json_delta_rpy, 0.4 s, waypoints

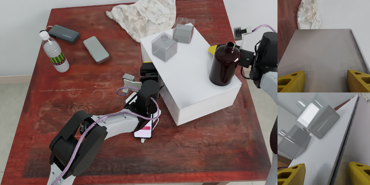R 558 -228 221, 47 87 -12, 54 -39 -74, 55. L 526 6 156, 100 1 -10, 10 4 99, 52. Camera 4 -14 847, 51 7 -86, 3 -100 -6

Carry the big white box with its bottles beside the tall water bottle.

{"right": {"position": {"x": -42.1, "y": 68.7, "z": 20.0}, "rotation": {"roll": 0.9, "pitch": -2.5, "yaw": 8.4}, "grip": 0.57}, "left": {"position": {"x": -20.0, "y": -0.6, "z": 30.0}, "rotation": {"roll": -4.0, "pitch": -4.9, "yaw": -9.4}, "grip": 0.58}}
